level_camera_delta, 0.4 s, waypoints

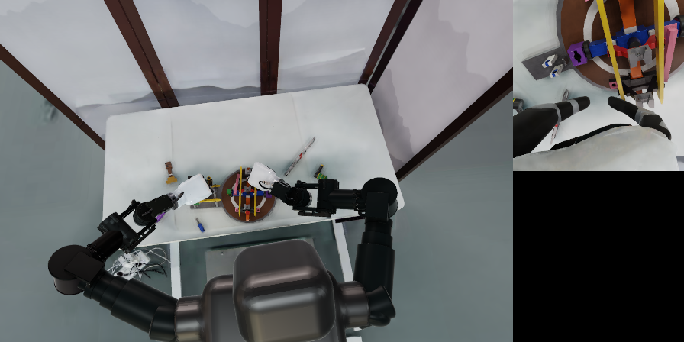R -2 1109 386, 11 97 20, -95 5 29, 18, tips -29 133 182, -35 168 191, -34 130 137, -57 133 135, -75 133 133. L -191 1070 318, 15 99 0, 92 -14 37, 20, tips 46 131 180, 53 167 189, 48 129 136, 70 130 131, 89 132 128. Camera 1244, -1 93 36, 100 2 0

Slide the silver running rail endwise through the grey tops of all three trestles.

R518500514503504499499t500500500i500500500 L500500500500500500503t500501500i500499500r500500500
